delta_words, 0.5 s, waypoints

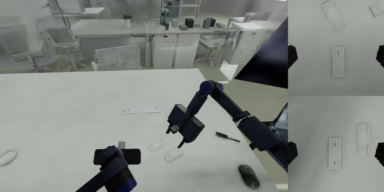R 138 576 369, -36 91 -20, -48 0 88, 82. L -90 568 273, -1 91 41, 100 0 1, 82. Base. Camera 742, 0 64 76, 100 1 0

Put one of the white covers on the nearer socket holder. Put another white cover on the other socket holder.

R right 0 tipaway 0 close 1 L right 0 tipnear 1 B524503500
